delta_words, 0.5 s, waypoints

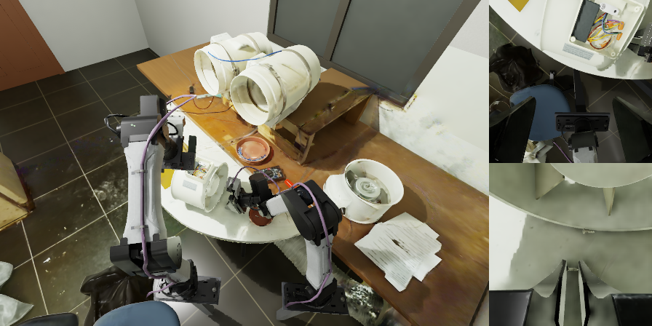R -50 840 438, -88 43 20, 26 7 96, 13. L -195 546 407, 3 89 46, 100 -2 -4, 87. Camera 827, 2 78 62, 100 -2 0

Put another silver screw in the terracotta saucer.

R right 2 up 25 away 13 tipaway 4 cw 1 tipleft 2 close 7 L right 0 tipaway 0 open 1
